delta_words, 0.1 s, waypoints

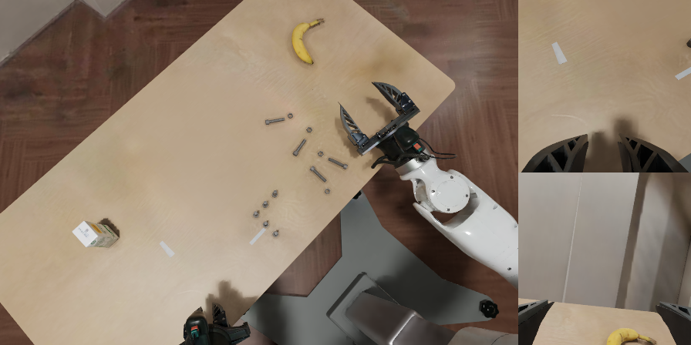R 206 710 323, -62 -11 78, 78 -16 60, 79. L -111 760 -105, -15 86 48, 96 0 29, 21. Camera 892, -1 97 23, 100 1 0

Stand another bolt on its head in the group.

R open 1 L left 8 near 7 tipaway 0 close 1
